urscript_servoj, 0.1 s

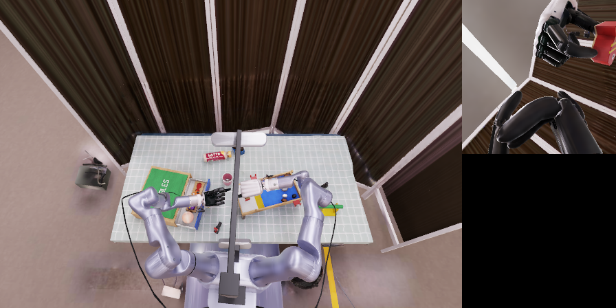R joints 71 -81 -9 -50 -133 80 14, 364 -48 165, -12 13 -98, -35 92 16, 25, tips -29 94 109, -49 114 133, -43 80 79, -55 82 65, -70 76 55. L joints -62 -86 18 -69 110 63 182, 369 50 204, 52 -58 62, 31 -55 -78, 49, tips 29 88 120, 51 124 139, 44 69 83, 55 73 67, 70 70 57. Camera -106 -2 1348, 51 3 -86, 4 -100 -1
servoj([1.2447, -1.4107, -0.1495, -0.8710, -2.3296, 1.3880, 0.2508]) # right
rq_move(192) # right
set_thumb([-0.029, 0.094, 0.109]) # right
set_index([-0.049, 0.114, 0.133]) # right
set_middle([-0.043, 0.080, 0.079]) # right
set_ring([-0.055, 0.082, 0.065]) # right
set_little([-0.070, 0.076, 0.055]) # right
servoj([-1.0770, -1.4969, 0.3140, -1.2078, 1.9171, 1.0998, 3.1839]) # left
rq_move(128) # left
set_thumb([0.029, 0.088, 0.120]) # left
set_index([0.051, 0.124, 0.139]) # left
set_middle([0.044, 0.069, 0.083]) # left
set_ring([0.055, 0.073, 0.067]) # left
set_little([0.070, 0.070, 0.057]) # left

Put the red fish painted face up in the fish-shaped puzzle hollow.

servoj([1.2158, -1.4192, -0.1213, -0.8871, -2.2707, 1.3852, 0.2964]) # right
rq_move(255) # right
set_little([-0.070, 0.077, 0.055]) # right
servoj([-1.0733, -1.5593, 0.3018, -1.1618, 1.9032, 1.0775, 3.1912]) # left
rq_move(131) # left
set_thumb([0.029, 0.088, 0.119]) # left
